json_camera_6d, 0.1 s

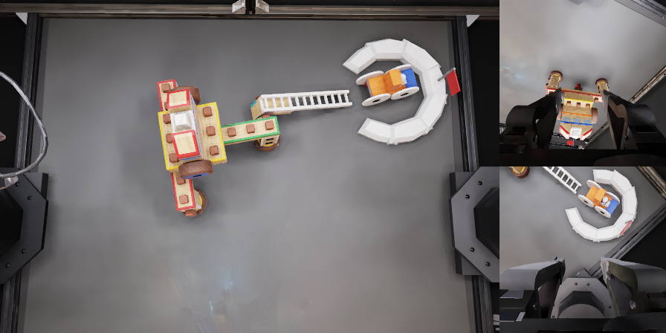R 337 -68 459, -26 -8 96, 69 -71 13, 39. L -299 -11 449, 31 2 95, -37 -92 14, 50. Camera 712, 0 -14 -99
{"right": {"position": [0.337, -0.068, 0.459], "rotation": [-0.671, -0.702, -0.238, 0.693, -0.708, 0.135], "gripper": 0.039}, "left": {"position": [-0.299, -0.011, 0.449], "rotation": [-0.877, 0.393, 0.277, -0.368, -0.919, 0.139], "gripper": 0.050}}

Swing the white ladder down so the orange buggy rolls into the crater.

{"right": {"position": [0.340, -0.067, 0.459], "rotation": [-0.657, -0.719, -0.224, 0.711, -0.691, 0.130], "gripper": 0.038}, "left": {"position": [-0.299, -0.011, 0.449], "rotation": [-0.877, 0.392, 0.277, -0.368, -0.920, 0.139], "gripper": 0.051}}
